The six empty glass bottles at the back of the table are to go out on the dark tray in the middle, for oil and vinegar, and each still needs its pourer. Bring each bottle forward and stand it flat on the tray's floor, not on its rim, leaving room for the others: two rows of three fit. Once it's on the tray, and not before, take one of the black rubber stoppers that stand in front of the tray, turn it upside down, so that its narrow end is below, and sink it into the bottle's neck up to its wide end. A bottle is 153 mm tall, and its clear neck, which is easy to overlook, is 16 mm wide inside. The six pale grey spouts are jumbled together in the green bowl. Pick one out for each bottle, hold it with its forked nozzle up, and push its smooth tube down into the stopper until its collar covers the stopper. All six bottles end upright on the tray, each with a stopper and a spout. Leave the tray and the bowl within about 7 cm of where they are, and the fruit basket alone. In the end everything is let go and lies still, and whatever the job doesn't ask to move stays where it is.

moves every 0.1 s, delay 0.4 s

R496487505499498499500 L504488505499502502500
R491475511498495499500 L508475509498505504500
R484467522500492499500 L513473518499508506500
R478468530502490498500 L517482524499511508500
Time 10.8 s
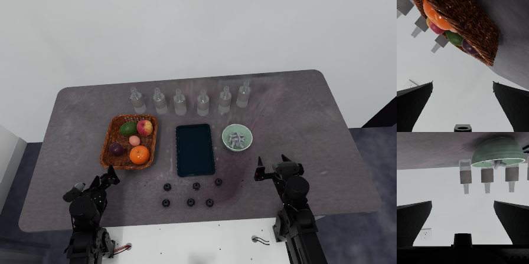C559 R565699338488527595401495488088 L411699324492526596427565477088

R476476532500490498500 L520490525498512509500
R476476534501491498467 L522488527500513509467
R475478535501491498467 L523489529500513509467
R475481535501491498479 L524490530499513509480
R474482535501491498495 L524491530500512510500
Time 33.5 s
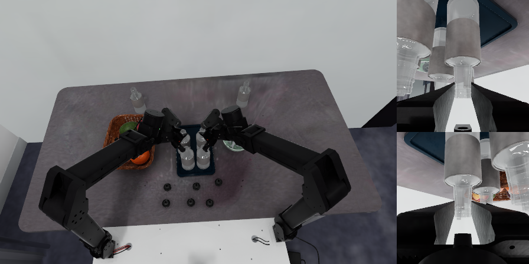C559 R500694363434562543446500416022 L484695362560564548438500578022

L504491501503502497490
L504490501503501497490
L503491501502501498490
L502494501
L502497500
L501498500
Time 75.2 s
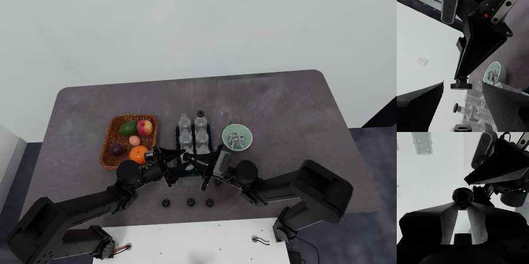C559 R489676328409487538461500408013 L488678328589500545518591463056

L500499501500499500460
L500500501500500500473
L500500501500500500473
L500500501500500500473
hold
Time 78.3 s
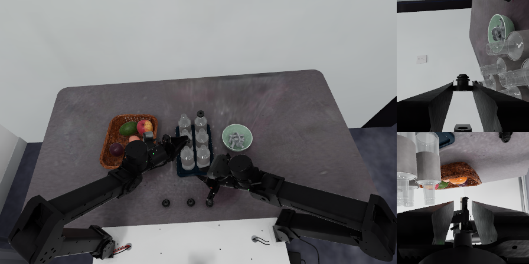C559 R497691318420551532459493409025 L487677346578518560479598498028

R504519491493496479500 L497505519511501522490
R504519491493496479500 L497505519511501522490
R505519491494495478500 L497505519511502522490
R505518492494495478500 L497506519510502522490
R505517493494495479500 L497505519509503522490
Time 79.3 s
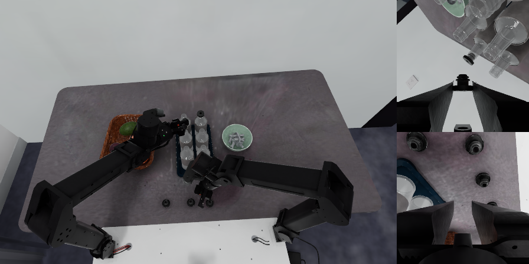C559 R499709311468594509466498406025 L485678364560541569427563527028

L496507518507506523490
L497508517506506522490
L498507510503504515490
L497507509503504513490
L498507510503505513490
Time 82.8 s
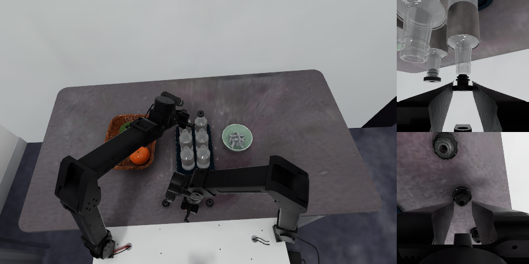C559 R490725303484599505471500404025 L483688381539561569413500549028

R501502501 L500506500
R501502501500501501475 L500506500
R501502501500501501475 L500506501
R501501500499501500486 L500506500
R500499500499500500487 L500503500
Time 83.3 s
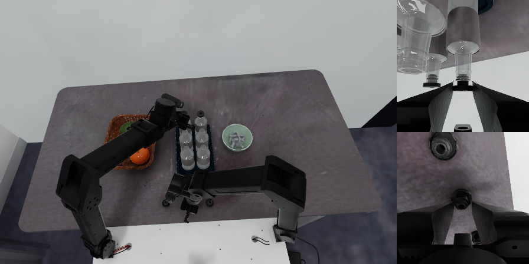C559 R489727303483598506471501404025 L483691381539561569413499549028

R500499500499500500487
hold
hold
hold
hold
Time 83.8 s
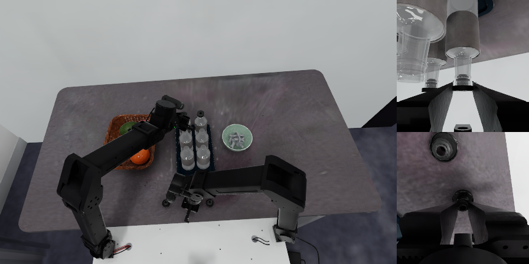C559 R490728303483598505470500405014 L483692381538561570413499549028

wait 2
R500489501501500504490 L499501500500500500514
R500478501501501507490 L499501500500500500514
R501474504502502513490 L496492493499499498512
R502478506503503517490 L493480487499499495500
R501479509504504520490 L493477483499497488500
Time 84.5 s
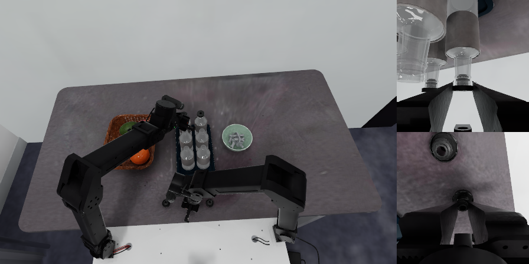C559 R490727303483598505470500405014 L483692381538561570413499549028

R498477511504504522490 L495482482498495483500
R497476512505504522490 L496489481496494479500
R498476512506504522490 L497488481495494477500
R498476512507503523490 L498486481495495477516
R498475513507503523490 L499486480495495477516
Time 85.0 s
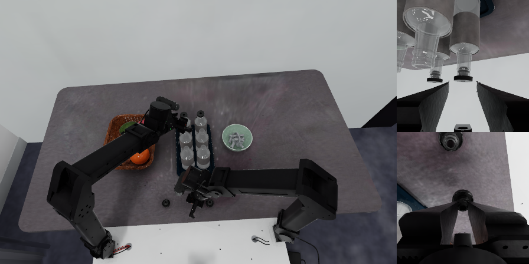C559 R491716306461591510465495406014 L480688375541559569412507547041

R497474513508503523490 L499487479495496477509
R497472513509503523490 L499487479495496477500
R498472513510503522490 L498487478494497477500
R499471513511502522490 L498487478494498477500
R499471513511502522490 L498488477493498477500
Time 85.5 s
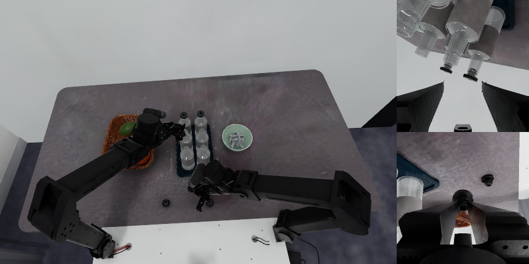C559 R492706311433572520462490408014 L478686365553549569416539537056

R499470513512502522490 L499488477493499477500
R499469513513502522490 L498488477492500477500
R500469513514502521490 L498488477492500478500
R500468513515501521490 L498488475491501478500
R501468513516501521490 L498488475491502478500
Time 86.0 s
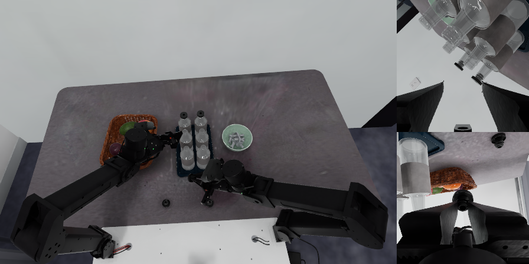C559 R492695317416544531461489409014 L477684354565537567432568528056

R500468512516501520490 L498488474491503479500
R500468511516501519490 L497488474491503479500
R494473510513500515490 L497488474490504480500
R490479508510499511490 L497488474489505480500
R492486504506499507490 L498488472489506481500
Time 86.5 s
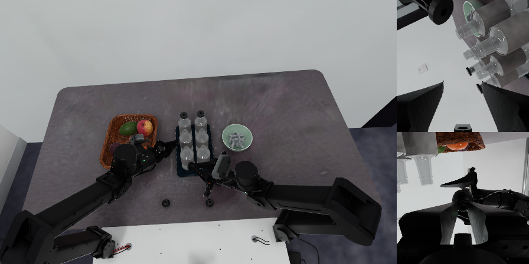C559 R492685324408510539460494408014 L476682342575523562459589517056

R498492501504499504490 L498488472489507481500
R500495499 L503489477491508484500
R500496499 L507489482492508487500
R501497499 L506491490496505492500
R501498499 L502493495499502495500
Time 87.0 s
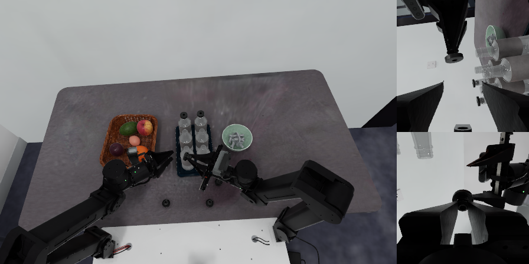C559 R488677328408489539461499408014 L475679329584508554488599503056

R501498499 L500495498
L500495499
L500495499
L500496499
L509496503
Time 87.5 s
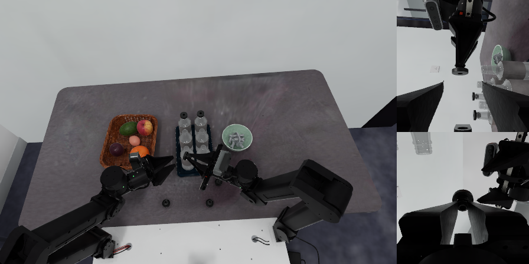C559 R488676328408487538462500408014 L477677324588501547502600494056

L516498507
L516497509
L512497508
L511497507
L509498507
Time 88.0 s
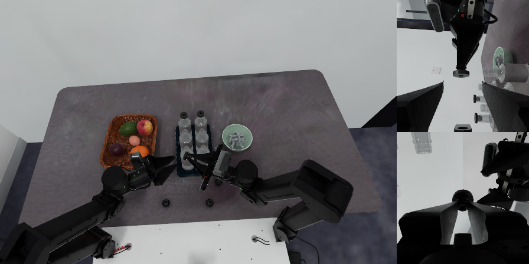C559 R488676328408487538462500408014 L479677324589500545503600494056

L508497506
L504498504
L504498504
L506499504
L507497505
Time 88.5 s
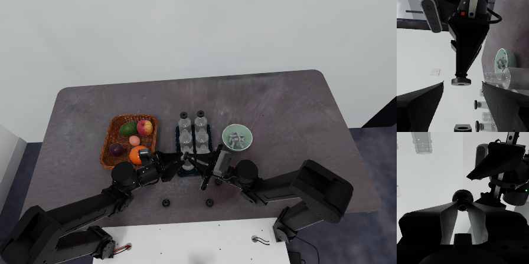C559 R488676328408487538462500408014 L485677327589500545503600494056

L505498504
L503498503
L501499502
L500499502501499500460
L500498502501499500460
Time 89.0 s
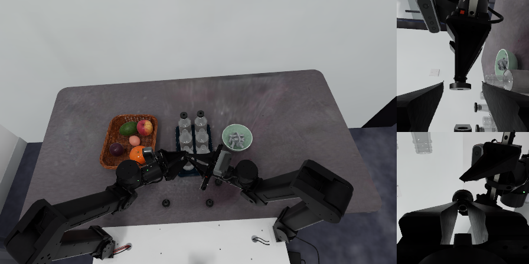C559 R488676328408487538462500408014 L488677328589500546503600494056

L500498502501499500460
L500500502500499501473
L500500502500500501473
L499501501500500500473
L499501501
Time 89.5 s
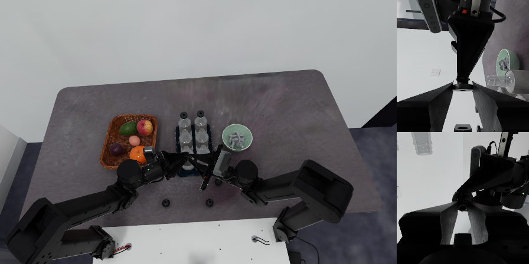C559 R489676328408488538462500408014 L488676329589500546503600495028

hold
hold
hold
R499500499500500500514
R499500499500500500513
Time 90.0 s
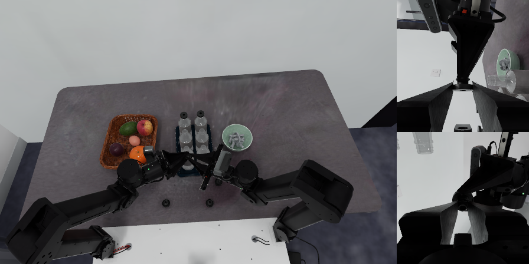C559 R489676328409487538461500408014 L489676329589500546503600495028

R499500500500500500511
hold
hold
hold
hold
R511502495498502498500
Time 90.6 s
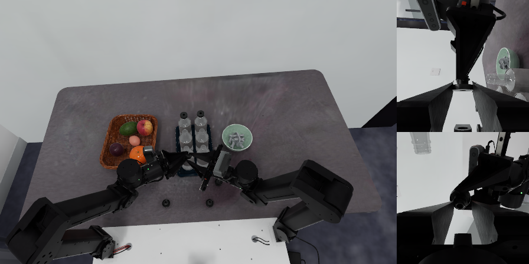C559 R488676327408487538462500408025 L488677329589500546503600495028

R522505490496503496500
R523513488491503490500 L500500504504498505490
R518521488486502484500 L500500509508496510490
R514527487483501481500 L500502515511494515490
R513531486482501479500 L499504517512494517490
R513529486483501479500 L499505517513495519490
R513527485484501480500 L499505517513496519490
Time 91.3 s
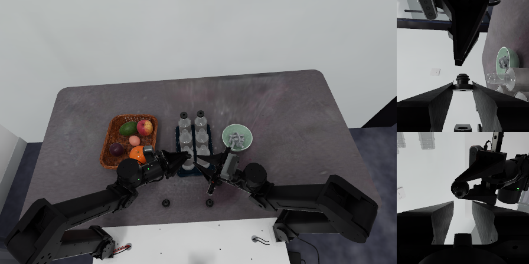C559 R495675324409494540460498409025 L488676330588501547500600497028

R513527484485500480500 L498505517513496520490
R513525484486500480500 L498505517512497520490
R514524484487500479500 L498504516512498521490
R514523484488499479500 L498504516511499521490
R514522484489499479500 L497505516511499521490
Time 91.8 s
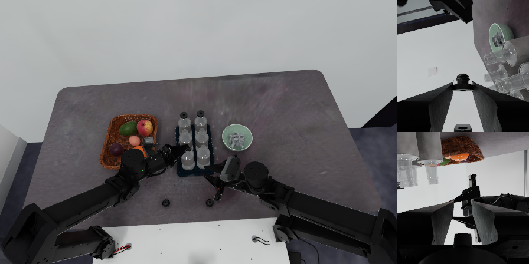C559 R501685318413530539457491410025 L488677337582515555474596513028

R514522484489499480500 L497505516511500521490
R514521485490498480500 L497505516511500521490
R514521485491498479500 L497504515510501522490
R514520484492497479500 L497504515509502522490
R514519485492497479500 L498504514509503522490
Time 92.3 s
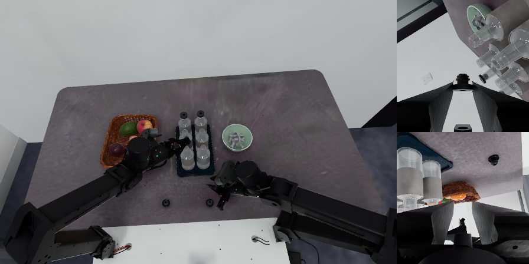C559 R507695311427562529456489411025 L487677344574529560446580527028

R514519486493497479500 L498505514509504522490
R514519486494496479500 L497505514509504522490
R514518486495496479500 L497505514508505522490
R513518487496495479500 L498505514507505522490
R510519491497497483500 L498505513506506521490
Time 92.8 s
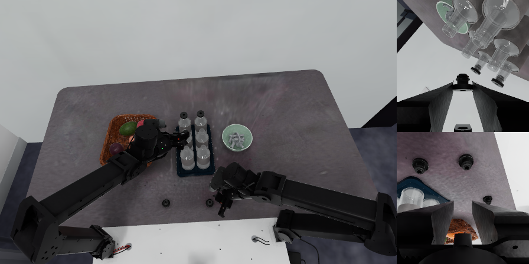C559 R513704304451586516457492410025 L486678352564543564425555538028

R508518495498498488500 L498506511506506519490
R505513498499499493500 L498505507504505515490
R503506499500500496500 L498506508504505515490
R502502499 L498505509504505516490
L498505507503504512490
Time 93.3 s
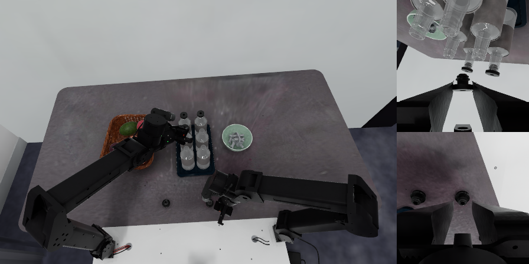C559 R518714298479598507462498407025 L485680358553556564416525548028

L499506503502503508490
L500507501501502505490
L500508501501502504490
L500509501500502504490
L500509501500501503490
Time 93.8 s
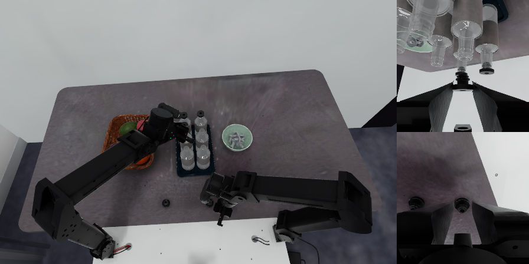C559 R518716298483598506463499407025 L484682362545563564416505554028

L500506501
L500502501
hold
hold
R487506506 L501502501
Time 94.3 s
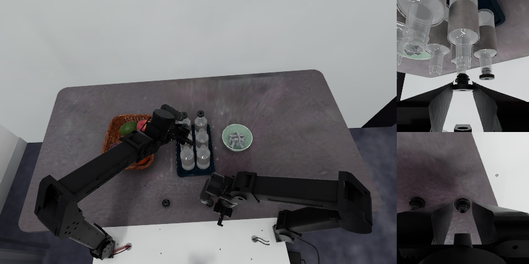C559 R518716298484598507463500407025 L484685362543565563417501556028

R476511512 L501504501
R477507511 L500503501
R480509510501500503500 L500504500
R483513508 L500505501
R483515508 L500505501
R487507506 L500503501
